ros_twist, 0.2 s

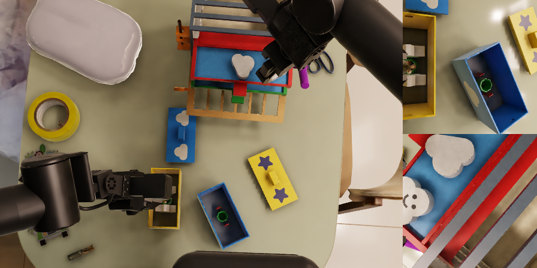R 522 -96 247, 7 0 -100, 62 -79 4, 66. L 256 155 118, 1 -47 -88, -100 -2 0, 16. Camera 163 45 1168, 22 1 -97, 5 -100 0

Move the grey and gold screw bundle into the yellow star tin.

right_twist: {linear: {x: 0.002, y: -0.002, z: 0.001}, angular: {x: 0.00, y: 0.00, z: 0.00}}
right_gripper: {position: 0.067}
left_twist: {linear: {x: -0.001, y: -0.001, z: -0.034}, angular: {x: 0.00, y: 0.00, z: 0.00}}
left_gripper: {position: 0.000}
